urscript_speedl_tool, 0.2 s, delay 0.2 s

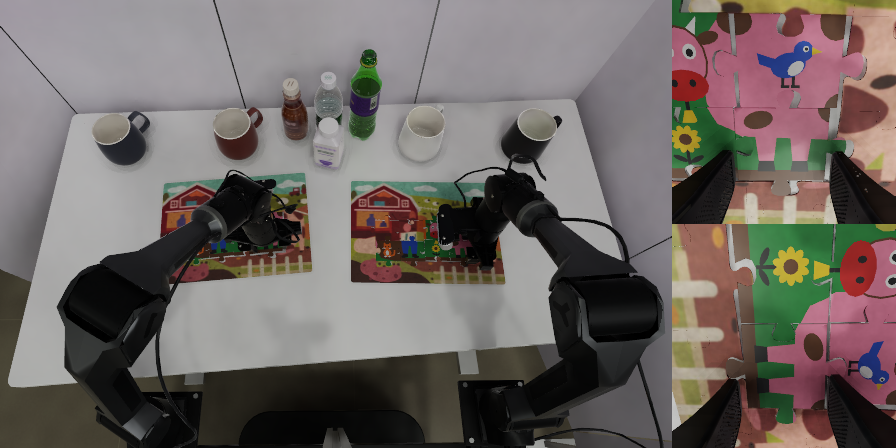R 277 829 296, -1 100 -8, 3 8 100, 46. L -130 831 304, 4 100 1, 99 -4 11, 52. Camera 848, 1 92 39, 100 -1 0

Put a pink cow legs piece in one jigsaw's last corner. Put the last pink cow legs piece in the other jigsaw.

speedl(in_tool([0.010, -0.010, -0.044, -0.07, 0.03, 0.21]), a=5) # right
rq_move(110) # right
speedl(in_tool([-0.002, -0.003, -0.026, 0.01, 0.02, 0.00]), a=5) # left
rq_move(99) # left
